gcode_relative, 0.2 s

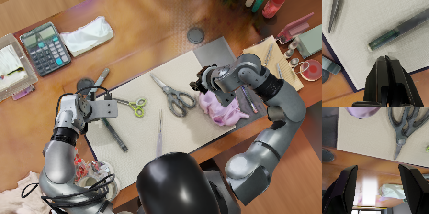R 285 -186 129, 37 15 -92, -35 94 1, 46. L 317 136 56, -9 -12 -99, -94 34 5, 0. Camera 107 15 944, 18 -8 -98, -42 -91 0

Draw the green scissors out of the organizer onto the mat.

T1 G91 G1 X0.0 Y0.0 Z0.0 A0.0 B0.0 C0.0 S46.1
T2 G91 G1 X0.9 Y2.2 Z-1.2 A-0.7 B-0.7 C1.1 S0.0
